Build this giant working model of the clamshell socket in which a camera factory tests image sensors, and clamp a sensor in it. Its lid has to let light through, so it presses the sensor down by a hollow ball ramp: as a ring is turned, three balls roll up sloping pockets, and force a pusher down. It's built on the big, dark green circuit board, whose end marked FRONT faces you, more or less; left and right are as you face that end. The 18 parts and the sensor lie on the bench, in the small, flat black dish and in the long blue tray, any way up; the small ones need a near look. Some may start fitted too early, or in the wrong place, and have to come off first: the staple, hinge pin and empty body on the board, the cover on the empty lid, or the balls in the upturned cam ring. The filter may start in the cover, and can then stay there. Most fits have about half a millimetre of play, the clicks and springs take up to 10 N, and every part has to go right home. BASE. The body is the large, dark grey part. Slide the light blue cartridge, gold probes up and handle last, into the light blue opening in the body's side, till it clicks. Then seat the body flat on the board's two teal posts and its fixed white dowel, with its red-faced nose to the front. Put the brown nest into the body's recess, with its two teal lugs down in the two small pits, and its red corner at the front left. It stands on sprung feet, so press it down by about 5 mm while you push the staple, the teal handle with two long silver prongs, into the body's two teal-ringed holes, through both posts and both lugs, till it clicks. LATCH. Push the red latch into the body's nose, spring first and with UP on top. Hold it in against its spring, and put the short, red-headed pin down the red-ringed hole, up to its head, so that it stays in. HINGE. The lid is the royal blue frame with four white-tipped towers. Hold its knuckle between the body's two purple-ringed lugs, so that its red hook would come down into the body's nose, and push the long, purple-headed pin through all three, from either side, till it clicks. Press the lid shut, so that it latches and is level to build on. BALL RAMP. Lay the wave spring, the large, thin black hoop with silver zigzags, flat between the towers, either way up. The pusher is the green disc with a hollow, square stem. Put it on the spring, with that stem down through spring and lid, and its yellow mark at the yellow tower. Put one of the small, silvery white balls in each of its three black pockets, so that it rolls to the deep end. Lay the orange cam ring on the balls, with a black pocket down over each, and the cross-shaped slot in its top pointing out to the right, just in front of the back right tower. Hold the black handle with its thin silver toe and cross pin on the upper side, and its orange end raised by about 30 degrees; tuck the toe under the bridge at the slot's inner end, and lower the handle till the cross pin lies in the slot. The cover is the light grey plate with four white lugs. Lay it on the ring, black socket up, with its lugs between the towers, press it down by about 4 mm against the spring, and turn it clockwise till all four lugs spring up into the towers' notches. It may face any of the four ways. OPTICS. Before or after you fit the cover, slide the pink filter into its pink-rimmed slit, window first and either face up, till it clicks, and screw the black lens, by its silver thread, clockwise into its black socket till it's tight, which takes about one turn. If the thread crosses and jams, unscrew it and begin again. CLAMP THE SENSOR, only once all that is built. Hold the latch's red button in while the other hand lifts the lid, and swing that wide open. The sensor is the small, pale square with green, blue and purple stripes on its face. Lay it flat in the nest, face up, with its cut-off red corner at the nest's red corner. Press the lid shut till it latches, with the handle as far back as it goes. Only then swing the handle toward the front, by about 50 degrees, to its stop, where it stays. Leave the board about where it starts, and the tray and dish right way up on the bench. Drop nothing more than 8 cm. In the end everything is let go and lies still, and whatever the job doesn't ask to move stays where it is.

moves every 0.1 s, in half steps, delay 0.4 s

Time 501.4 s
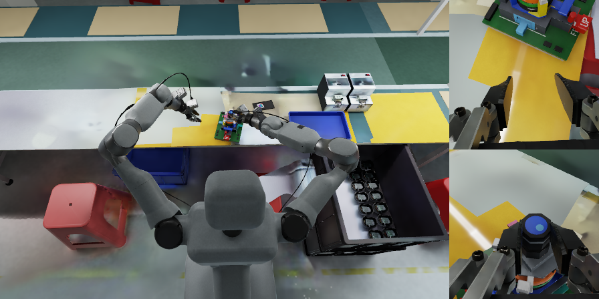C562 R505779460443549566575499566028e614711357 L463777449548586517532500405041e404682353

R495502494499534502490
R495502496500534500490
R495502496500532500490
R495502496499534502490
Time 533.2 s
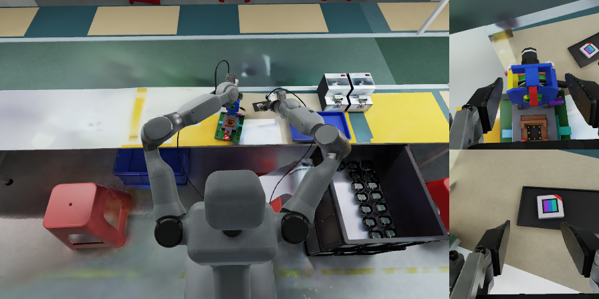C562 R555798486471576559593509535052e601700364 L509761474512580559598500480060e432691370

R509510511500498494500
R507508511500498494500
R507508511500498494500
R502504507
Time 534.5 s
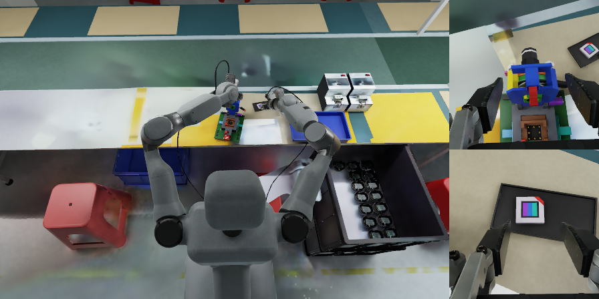C562 R558804492477579557592499538049e594704369 L509761474512580559598500480060e432691370

R494510513
R494508513
R495508511
R493510510
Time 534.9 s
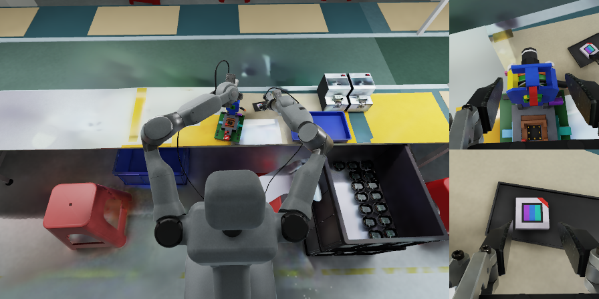C562 R557810494478580556592499538047e589709372 L509761474512580559598500480060e432691370

R493508510e479510508
R494504506e483502507
R501502503
hold
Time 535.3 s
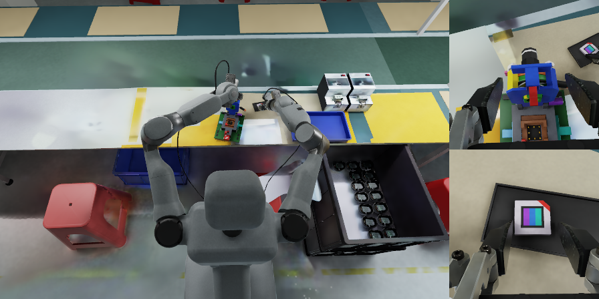C562 R556812496478579557592499538047e587712373 L509761474512580559598500480060e432691370

hold
R503500499498500499475
R503500499498500499475
R502502501500500500484
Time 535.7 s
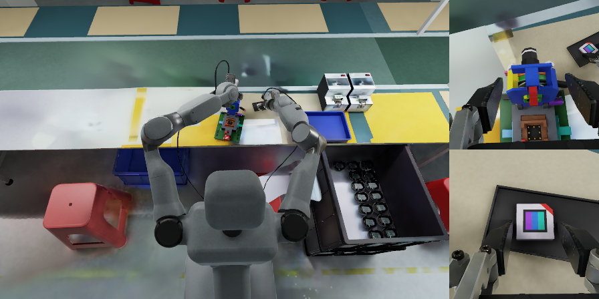C562 R555813497477579557592499538047e585713374 L509761474512580559598500480060e432691370

R500502500500500500488
R500502500500500500488
R500500500500500500488
hold
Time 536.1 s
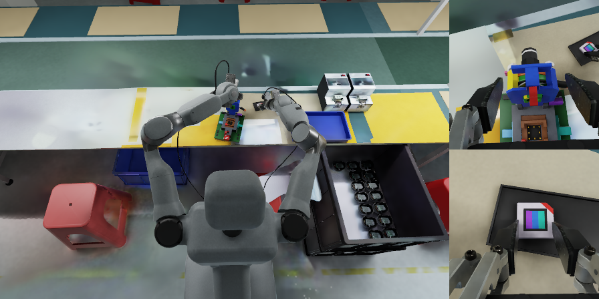C562 R555812497477579556592499538035e585712374 L509761474512580559598500480060e432691370

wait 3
R498466493498496499490
R497432489498492499490
R490442478499480497490
R485478460495470494490
R483504447494466494490
R486500450495464496490
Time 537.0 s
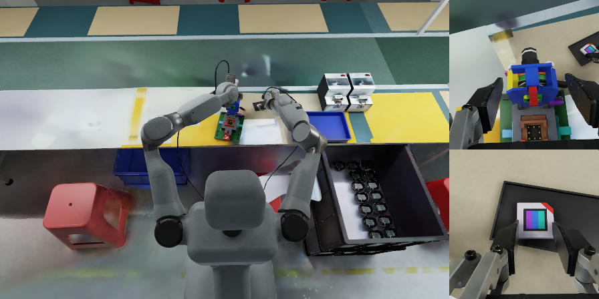C562 R555810496477580555592499540035e585710374 L509761474512580559598500480060e432691370

R488498452497464497490
R489498455497466497490
R486498452496464499490
R485498453496464501490
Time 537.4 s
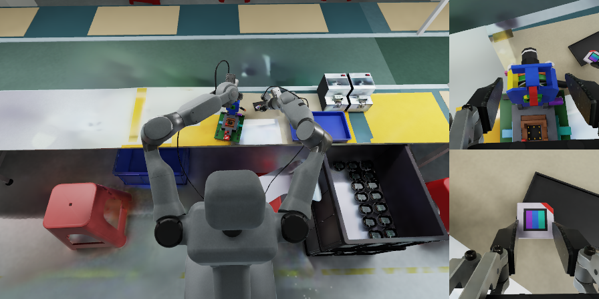C562 R552806487468583545580498560035e587704372 L509761474512580559598500480060e432691370

R487498456497466501490
R486500458499464502490
R485502453499464504490
R489502455499466504490
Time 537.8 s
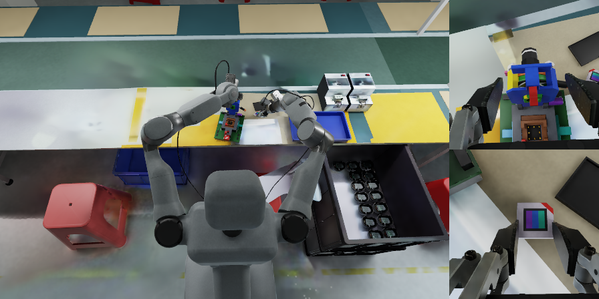C562 R549807476459585532561500579035e587703371 L509761474512580559598500480060e432691370

R487502454501464504490
R487502454500464506490
R486502452500466506490
R485502455502466507490
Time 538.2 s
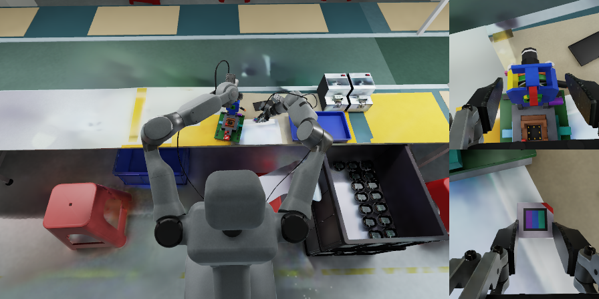C562 R546807466450585519538502593035e587704372 L509761474512580559598500480060e432691370

R481498452503464511490
R482500457503466511490
R489500476502480507490
R491498482503486505490
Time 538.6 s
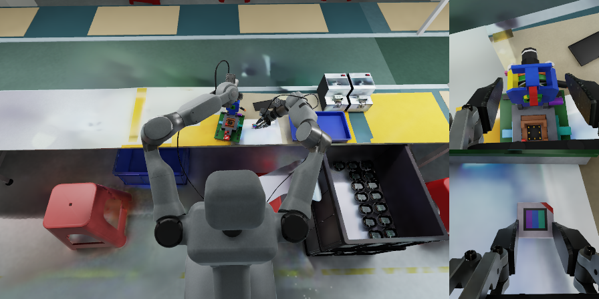C562 R544809455444583504512503599035e587707373 L509761474512580559598500480060e432691370

R489496476505482506490
R489498476502482507490
R490498478502486507490e509512499
R492498491503492505490e509506497
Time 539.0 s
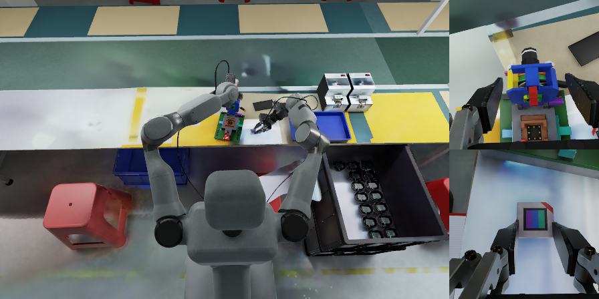C562 R542810447439579494492502600035e587711373 L509761474512580559598500480060e432691370

R494498498
R496506501
R495506503
R495506503
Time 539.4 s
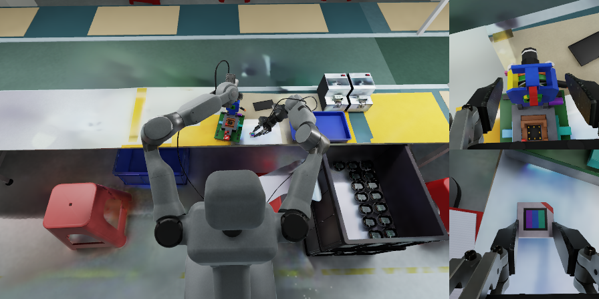C562 R541810443438577488481500598035e588713373 L509761474512580559598500480060e432691370

R495506503
R495504503
R495500503
R496498501
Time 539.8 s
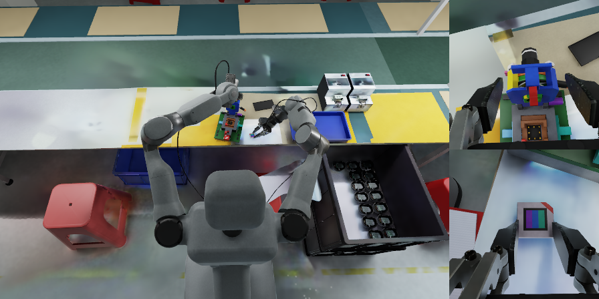C562 R541812442437577487480500598035e588714373 L509761474512580559598500480060e432691370

R496498501
R496498501
R496498501
R496498501
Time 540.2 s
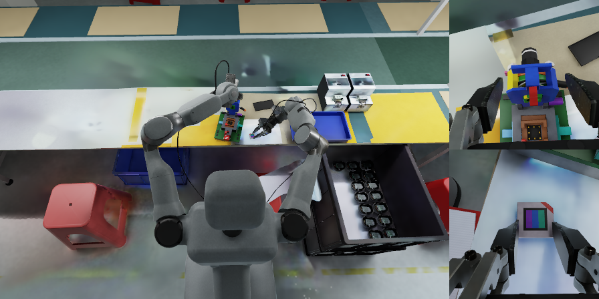C562 R540813442437577488480499598035e587715373 L509761474512580559598500480060e432691370

R497498501
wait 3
R500498500500500500518
R500498500500500500518
R500498500500500500514
hold
